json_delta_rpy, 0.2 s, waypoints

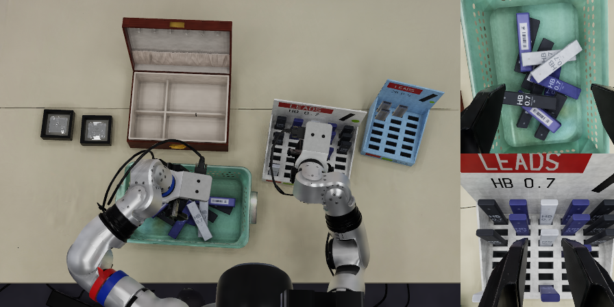R 381 -121 141, 72 -9 -69, -13 -99 0, 28. L 261 128 130, -6 -37 -93, -99 11 2, 70. Camera 1 35 1367, 28 1 -96, 3 -100 0

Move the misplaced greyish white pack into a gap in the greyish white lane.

{"right": {"position": {"x": -36.8, "y": 48.5, "z": -23.9}, "rotation": {"roll": -1.6, "pitch": -7.4, "yaw": 0.5}, "grip": 0.34}, "left": {"position": {"x": 0.0, "y": 0.0, "z": 0.1}}}
